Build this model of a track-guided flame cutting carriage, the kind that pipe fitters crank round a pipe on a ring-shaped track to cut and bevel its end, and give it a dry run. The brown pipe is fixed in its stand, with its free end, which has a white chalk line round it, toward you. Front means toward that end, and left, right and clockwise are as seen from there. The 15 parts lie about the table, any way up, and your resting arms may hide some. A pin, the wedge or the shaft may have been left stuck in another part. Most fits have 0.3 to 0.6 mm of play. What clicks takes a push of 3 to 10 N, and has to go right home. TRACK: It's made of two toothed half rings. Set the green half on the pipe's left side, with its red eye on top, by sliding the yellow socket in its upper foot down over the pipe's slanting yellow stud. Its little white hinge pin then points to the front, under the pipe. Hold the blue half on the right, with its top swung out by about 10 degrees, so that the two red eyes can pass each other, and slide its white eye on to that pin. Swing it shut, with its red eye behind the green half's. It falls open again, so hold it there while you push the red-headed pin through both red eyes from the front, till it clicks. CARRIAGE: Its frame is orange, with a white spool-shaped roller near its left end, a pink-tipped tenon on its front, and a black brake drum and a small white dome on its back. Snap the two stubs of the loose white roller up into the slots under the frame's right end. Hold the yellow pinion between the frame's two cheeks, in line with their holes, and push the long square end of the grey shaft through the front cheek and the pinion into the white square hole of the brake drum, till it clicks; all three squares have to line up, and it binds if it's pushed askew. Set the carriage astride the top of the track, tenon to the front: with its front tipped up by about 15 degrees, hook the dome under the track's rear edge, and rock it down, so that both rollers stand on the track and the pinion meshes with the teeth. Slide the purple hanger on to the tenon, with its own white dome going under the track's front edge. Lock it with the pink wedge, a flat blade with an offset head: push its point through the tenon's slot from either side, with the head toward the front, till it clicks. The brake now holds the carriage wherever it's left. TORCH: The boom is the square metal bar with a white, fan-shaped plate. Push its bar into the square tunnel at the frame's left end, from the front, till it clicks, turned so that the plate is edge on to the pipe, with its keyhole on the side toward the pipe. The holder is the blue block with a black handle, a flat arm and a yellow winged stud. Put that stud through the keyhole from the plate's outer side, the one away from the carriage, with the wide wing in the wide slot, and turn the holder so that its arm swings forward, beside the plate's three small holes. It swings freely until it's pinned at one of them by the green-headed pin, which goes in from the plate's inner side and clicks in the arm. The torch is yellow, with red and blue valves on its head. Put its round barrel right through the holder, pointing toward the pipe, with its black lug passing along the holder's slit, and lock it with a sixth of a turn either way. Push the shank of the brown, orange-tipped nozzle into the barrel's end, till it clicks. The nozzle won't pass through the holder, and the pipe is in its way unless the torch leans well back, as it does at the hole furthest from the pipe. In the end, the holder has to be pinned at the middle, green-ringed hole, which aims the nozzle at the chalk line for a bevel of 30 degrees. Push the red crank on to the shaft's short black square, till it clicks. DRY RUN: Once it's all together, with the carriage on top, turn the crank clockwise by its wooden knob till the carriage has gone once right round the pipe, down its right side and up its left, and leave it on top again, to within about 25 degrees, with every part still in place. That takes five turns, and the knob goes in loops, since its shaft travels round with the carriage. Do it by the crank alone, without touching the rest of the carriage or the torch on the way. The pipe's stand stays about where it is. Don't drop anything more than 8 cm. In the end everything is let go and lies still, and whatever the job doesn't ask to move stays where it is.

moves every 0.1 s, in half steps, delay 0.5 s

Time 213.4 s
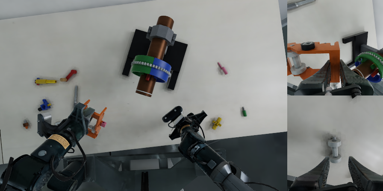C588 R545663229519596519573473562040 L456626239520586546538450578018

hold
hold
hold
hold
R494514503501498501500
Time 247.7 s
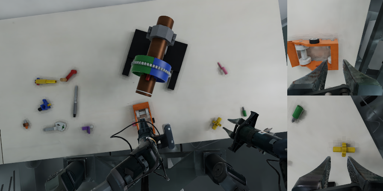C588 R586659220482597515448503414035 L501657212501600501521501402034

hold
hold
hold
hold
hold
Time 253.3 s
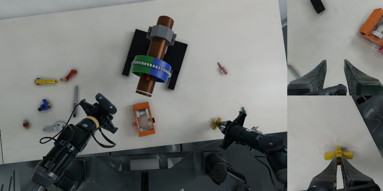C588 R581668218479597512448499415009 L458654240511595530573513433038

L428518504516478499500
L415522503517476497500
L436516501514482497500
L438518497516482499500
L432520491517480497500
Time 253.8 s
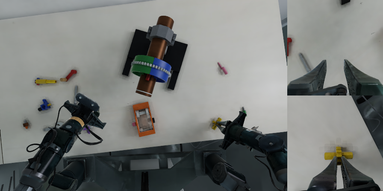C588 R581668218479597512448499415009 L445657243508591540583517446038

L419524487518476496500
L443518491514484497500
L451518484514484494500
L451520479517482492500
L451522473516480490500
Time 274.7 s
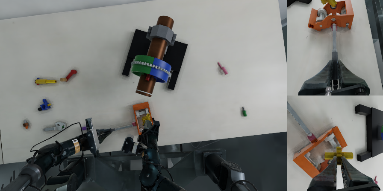C588 R502653227494580559529444578009 L460667215569569520522507403011

R482488499497458483492
R482488499497458483492
R483488500496458484492
R483486500497458486492
R483486500497456486492
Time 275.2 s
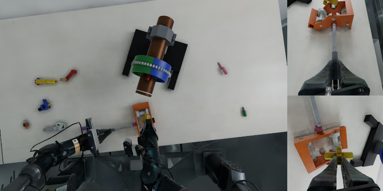C588 R502653227494582556493443582009 L460667215569569520522507403011

R480486500497456486492
R480486500497456486492
R480486500497456486492
R480486500499456487492
R480486500499456487492
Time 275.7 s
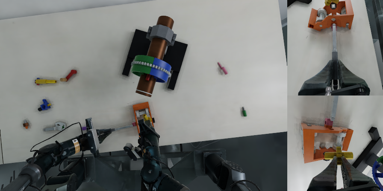C588 R502654226494585553463449577009 L460667215569569520522507403011

R480486500499456487492
R480484500499456487492
R480484500500456489492
R482484501500454489492
R480484503500454489492
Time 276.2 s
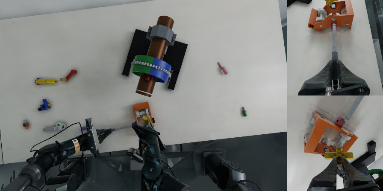C588 R501654226493587549431461560009 L460667215569569520522507403011

R480484503500454489492
R479484501500456489492
R479484501501456490492
R480482503500454492492
R480482503500454492492
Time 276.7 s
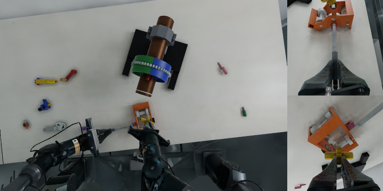C588 R501654225493588546410474535009 L460667215569569520522507403011

R480482503501454490492
R480484503501454490492
R480484503501456493492
R480490500501470499492
R480496497500484506492
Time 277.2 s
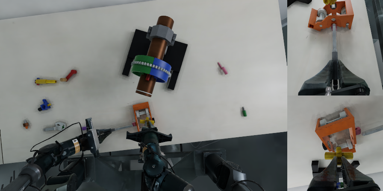C588 R500653224492590543401489505009 L460667215569569520522507403011

R482500496500496508492
R484506493500498508492
R489510492499498507492
R490510493500498506492
R489506494
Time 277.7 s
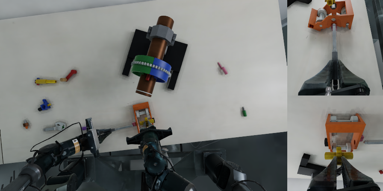C588 R500653224491591541402500478009 L460667215569569520522507403011

R489502497
R489500497500498506492
R489500497497498506492
R489500497497498506492
R492500497
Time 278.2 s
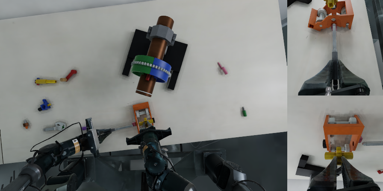C588 R499655223489591541403499477009 L460667215569569520522507403011

R494500497
hold
hold
hold
hold
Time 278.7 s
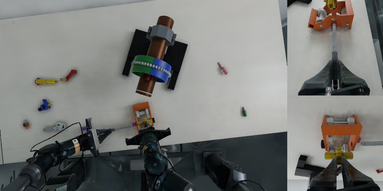C588 R498655223487590541403497476009 L460667215569569520522507403011

hold
R500504500
R500510500
R499514499
R500516500
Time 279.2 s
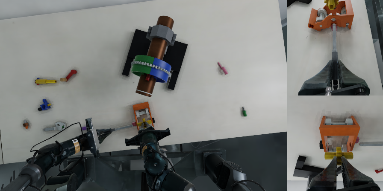C588 R498655223487591540403496476009 L460667215569569520522507403011

R500510500
R501506501
hold
hold
hold
R501502501500500497492
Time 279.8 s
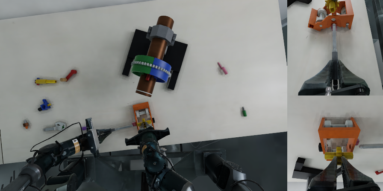C588 R498657222486591539403496476009 L460667215569569520522507403011

hold
R501504501
R500504500
R500504500
R500504500
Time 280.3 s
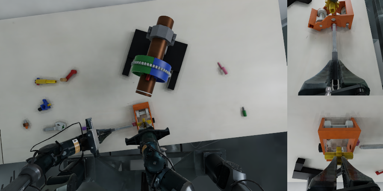C588 R498657222486591539403496476009 L460667215569569520522507403011

R500506500
R500508500
R500508500
R500508500
R501506499
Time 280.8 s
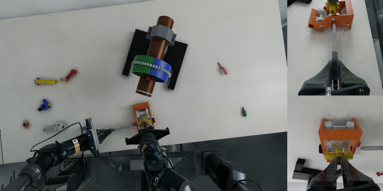C588 R498658223487591539403497476009 L460667215569569520522507403011

hold
hold
hold
hold
R500506500
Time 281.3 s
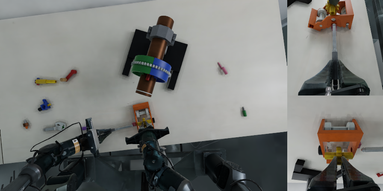C588 R498659223487591539403497476009 L460667215569569520522507403011

R500510500
R500512500
R500514500
R500514500 L506500503494502500490
R500514500 L510498504487502501490
R500508500 L513498507483502500490
L511498511482500501490
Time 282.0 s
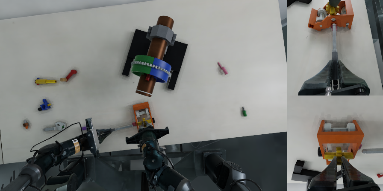C588 R498660223487591539403497476009 L460667215569569520522507403011

L507498510487500501490
L503500508493500501490
L501502507
L500502508
L500500508
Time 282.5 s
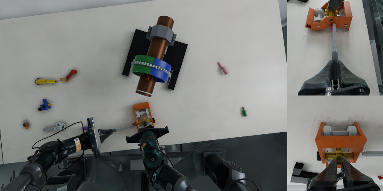C588 R498663223487591539403497476009 L461667215569570515520500402011

L500500508
L499500507
L499500504
hold
hold
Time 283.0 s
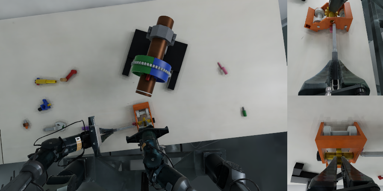C588 R498663223487591539403497476009 L462667215569571512521497402011

hold
hold
R501500499503498500492
hold
hold
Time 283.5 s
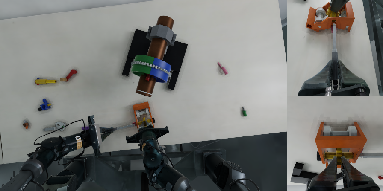C588 R498663223487591539403497476009 L462667216569571512521497402011

hold
hold
hold
R500496500
hold
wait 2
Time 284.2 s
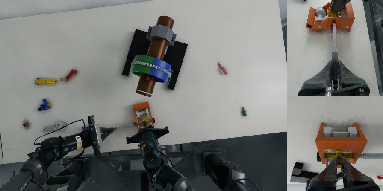C588 R498663222487591540403497475009 L462667216569571512521497402011

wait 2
L504500501
L510500501
L513500501
L511500503497498500490
L511498506
L513498507499494499490
L510498507500494500490
L506498506
L504498504
L504496504
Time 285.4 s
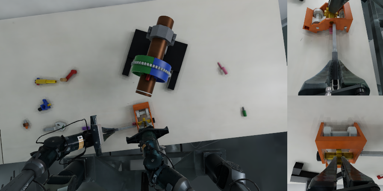C588 R498663222487591540403497475009 L464667215569572510518497402011

L504496504
L504494504
L503494503
L503496503
L501496501
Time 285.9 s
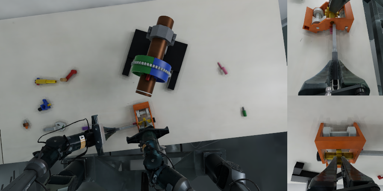C588 R498663222487591540403498475009 L465668216568573511519496402011

L501496501
hold
hold
hold
L506498500500498497490
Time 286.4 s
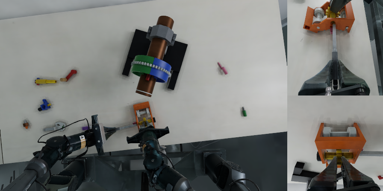C588 R499663222488591540403498475009 L465668216568573511520496402011

L508496503501498496490
L507496501
L503500497
L501502496
L503502494
L501502496
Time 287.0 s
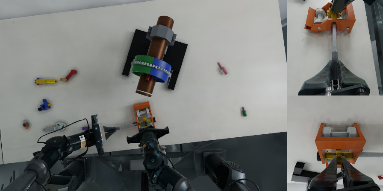C588 R498663222487591540403498475009 L465667217568572513522496403011

L501502496
L501500496
L501500496
L501500496
L501500496
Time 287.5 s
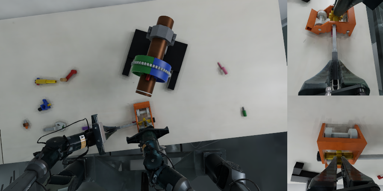C588 R498663222487591540403497475009 L466667217569571514524496403011

L501500496
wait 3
L499502501500506500490
L496502507500510500490
L496500507500510500490
L496500507
L496500507
L496500507
L497500506
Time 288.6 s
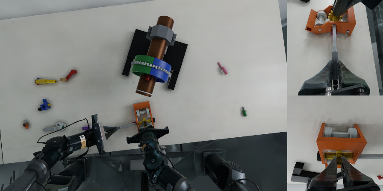C588 R498663222487591540403497475009 L466667217569571513522496403012

L497500506
L497500506
L499500504
hold
hold
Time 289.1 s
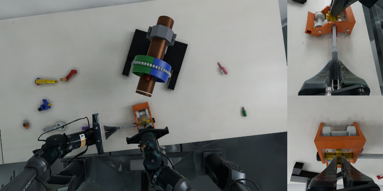C588 R498663222487591540403497475009 L466667217569571510517497402012

hold
L499500499500494503490
L499500493500490503490
L497502489500486503490
L497502486500484503490
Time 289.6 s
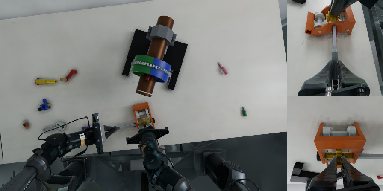C588 R498663222487591540403497475009 L466667217570571509517497401012

L497502489500488503490
L496502493500492503490
L496502496
L497502497
L497502497
L497502497
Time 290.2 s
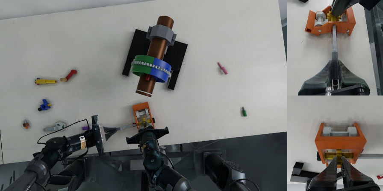C588 R498663222487591540403497475009 L466666216569571513523496403012

L497502497
L497502497
L497504500
L497502500
hold
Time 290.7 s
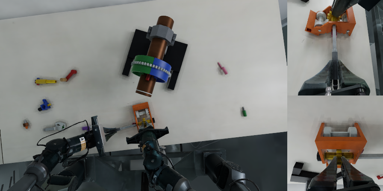C588 R498663222487591540403497475009 L466666216568572514524496403012

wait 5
L500502500500502500490
L499502501500504500490
L497502503503506500490
L499502504503506500490
L504502504501506499490
L507500504501506499490
L508498506501506499490
L510498507
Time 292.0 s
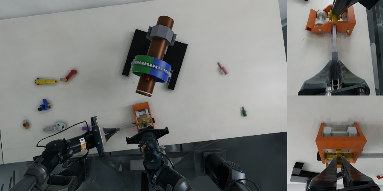C588 R498663222487591540403497475009 L466666215568572515526496403012

L511498506
L511500506
L511500506
L511500506
L508500506
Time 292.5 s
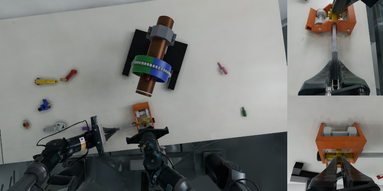C588 R498663222487591540403497475009 L465667216568572514525496403012

L506500506
L504500504
L504500504
L503500503
hold
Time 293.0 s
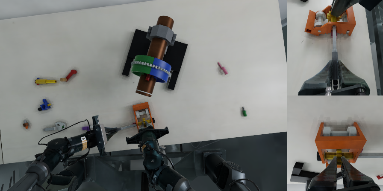C588 R498663222487591540403497475009 L467667216568572514523497403012

hold
hold
L504500501
L507500501
L510500501
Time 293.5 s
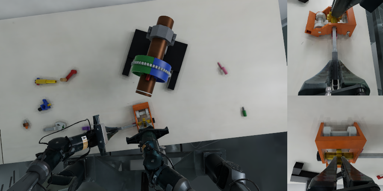C588 R498663222487591540403497475009 L467667216568572513523497403012

L511500503
L507500501
hold
hold
hold
R500500500499500501514
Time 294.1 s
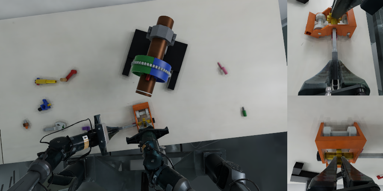C588 R498663222487591540403497475009 L469667217568572513522497403012

hold
hold
R500500500500500500491
R500500500500500500490
R501500501500500500495
hold
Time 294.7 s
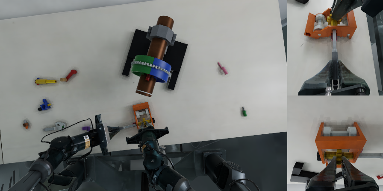C588 R498663222487591540403497475012 L469667217568572513522497403012

hold
hold
hold
hold
hold
